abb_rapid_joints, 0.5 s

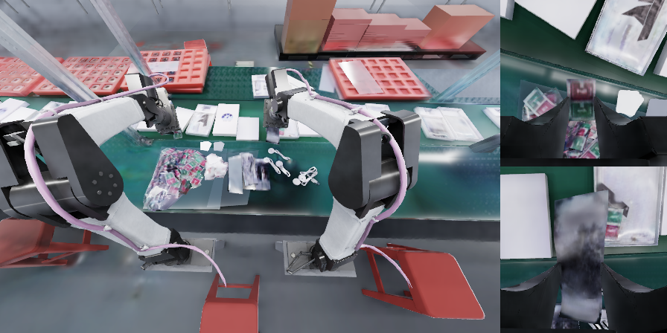R joints 19 118 94 -29 13 17, 490 -89 105, 62 -3 -78, -5 -100 0, 48. L joints 13 109 81 -25 0 -3, 455 333 99, 57 14 -81, 27 -96 3, 30. Camera 53 -1 571, 45 1 -90, 3 -100 0
T_ROB_R: MoveAbsJ [19.2,117.7,93.8,-29.3,13.5,17.5], vmax, fine, tool0;
T_ROB_R: g_MoveTo 47.6;
T_ROB_L: MoveAbsJ [12.8,109.1,80.8,-25.5,-0.3,-3.3], vmax, fine, tool0;
T_ROB_L: g_MoveTo 30.4;

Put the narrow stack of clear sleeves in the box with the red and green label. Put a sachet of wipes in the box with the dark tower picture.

T_ROB_R: MoveAbsJ [8.5,143.5,129.4,-39.2,5.8,7.7], vmax, fine, tool0;
T_ROB_R: g_MoveTo 35.4;
T_ROB_L: MoveAbsJ [7.8,142.9,127.8,-41.4,7.8,12.6], vmax, fine, tool0;
T_ROB_L: g_MoveTo 26.4;
